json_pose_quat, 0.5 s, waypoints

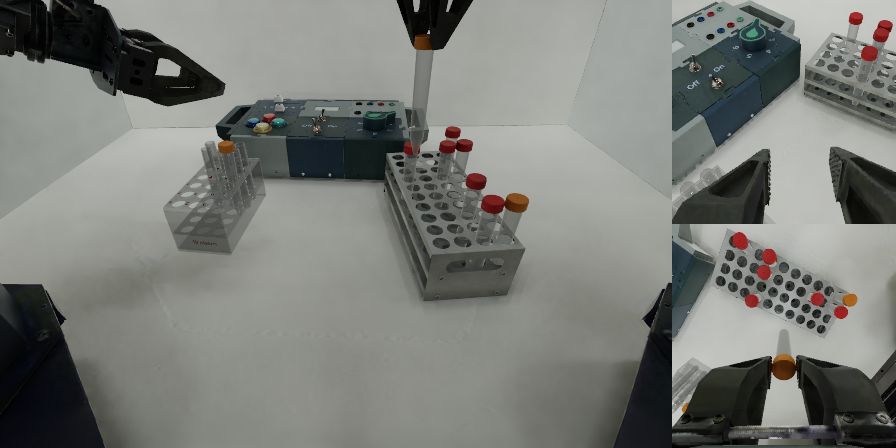R 246 -74 262, -1 -1 -100, -86 -51 2, 19. L 267 153 218, 55 -71 -43, -80 -60 -4, 31. Camera -117 8 313, 80 2 -60, 1 -100 -2
{"right": {"position": [0.246, -0.074, 0.262], "rotation": [0.008, 0.868, -0.497, -0.004], "gripper": 0.019}, "left": {"position": [0.267, 0.153, 0.218], "rotation": [0.225, 0.751, -0.388, 0.484], "gripper": 0.031}}

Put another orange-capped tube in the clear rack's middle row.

{"right": {"position": [0.267, 0.002, 0.269], "rotation": [-0.002, 0.884, -0.468, -0.003], "gripper": 0.006}, "left": {"position": [0.241, 0.123, 0.232], "rotation": [0.228, 0.756, -0.372, 0.488], "gripper": 0.032}}
